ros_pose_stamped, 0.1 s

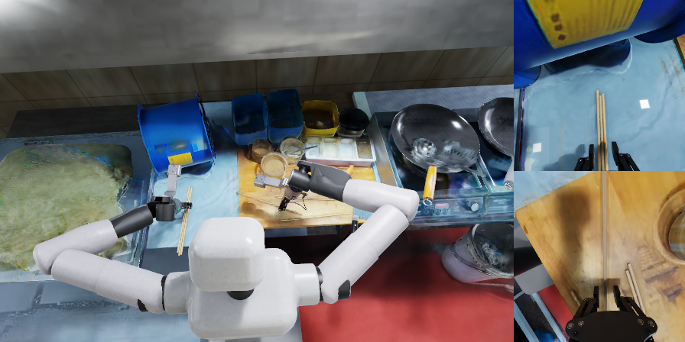R 369 -153 32, 8 16 -98, 90 -43 0, 23. L 391 247 35, 42 -4 -91, -9 -100 0, 29. Camera -137 -46 1193, 50 -1 -87, -5 -100 -2
right_pose: {position: {x: 0.3686, y: -0.1526, z: 0.0323}, orientation: {x: -0.841, y: -0.533, z: -0.077, w: 0.048}}
right_gripper: {position: 0.0226}
left_pose: {position: {x: 0.3912, y: 0.2474, z: 0.0353}, orientation: {x: 0.976, y: -0.044, z: 0.215, w: 0.012}}
left_gripper: {position: 0.0289}

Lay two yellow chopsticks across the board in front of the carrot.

right_pose: {position: {x: 0.3683, y: -0.1541, z: 0.0230}, orientation: {x: -0.839, y: -0.537, z: -0.076, w: 0.046}}
left_pose: {position: {x: 0.3911, y: 0.2474, z: 0.0352}, orientation: {x: 0.976, y: -0.044, z: 0.215, w: 0.012}}
left_gripper: {position: 0.0287}
